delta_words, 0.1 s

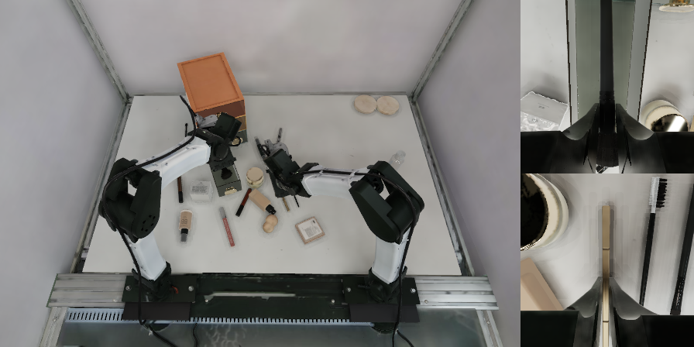R 53 918 488, -19 82 54, 94 0 33, 6. L -134 852 544, -14 84 52, 92 -8 37, 16. Camera 940, -1 86 51, 100 1 0

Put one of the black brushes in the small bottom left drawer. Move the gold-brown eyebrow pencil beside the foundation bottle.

R down 3 near 1 tipaway 0 open 17 L right 5 down 19 away 23 tipaway 8 cw 1 tipleft 1 close 16
